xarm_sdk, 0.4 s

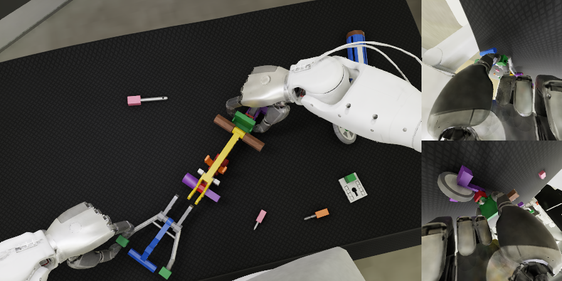R 494 -88 58, -16 21 -96, -77 -64 -1, 45, tips -47 -71 198, -46 -128 200, -20 -77 100, 0 -78 94, 18 -84 82. L 297 237 74, -16 -34 -93, 73 -67 12, 13, tips -40 85 191, -40 107 191, -22 77 101, -3 78 96, 16 84 85. Camera 239 62 940, 25 -6 -97, -24 -97 0
right.set_servo_cartesian([493.5, -88.5, 57.7, -179.2, 15.3, -49.9])
right.set_gripper_position(407)
right.move_thumb(-47.1, -71.0, 198.2)
right.move_index(-45.8, -128.4, 199.6)
right.move_middle(-20.2, -77.0, 100.2)
right.move_ring(-0.4, -78.4, 94.4)
right.move_little(17.6, -84.4, 81.9)
left.set_servo_cartesian([297.3, 237.2, 74.2, 172.5, 20.7, 44.9])
left.set_gripper_position(119)
left.move_thumb(-40.4, 85.1, 190.5)
left.move_index(-40.2, 107.5, 191.4)
left.move_middle(-22.1, 76.9, 101.4)
left.move_ring(-3.4, 78.4, 96.2)
left.move_little(16.0, 83.7, 84.9)

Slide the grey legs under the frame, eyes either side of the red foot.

right.set_servo_cartesian([492.7, -89.5, 54.9, -179.7, 15.1, -50.1])
right.set_gripper_position(0)
right.move_index(-45.7, -128.3, 199.5)
right.move_ring(-0.5, -78.4, 94.3)
right.move_little(17.7, -84.3, 82.0)
left.set_servo_cartesian([294.4, 234.3, 59.7, 172.8, 20.9, 44.9])
left.set_gripper_position(0)
left.move_thumb(-40.6, 84.6, 190.8)
left.move_index(-40.1, 107.1, 191.2)
left.move_ring(-3.5, 78.4, 96.0)
